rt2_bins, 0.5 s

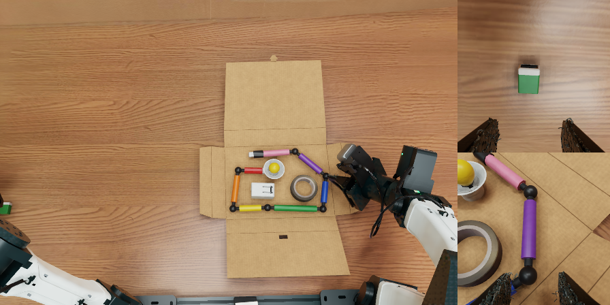R 284 -212 55, 52 55 -65, 74 -67 3, 28. L 232 555 76, -2 -1 -100, 0 -100 1, 38. Camera 20 33 895, 36 0 -93, -3 -100 -1

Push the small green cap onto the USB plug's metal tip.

0 128 129 127 128 129 127 177 128 128 126 127 127 127 146
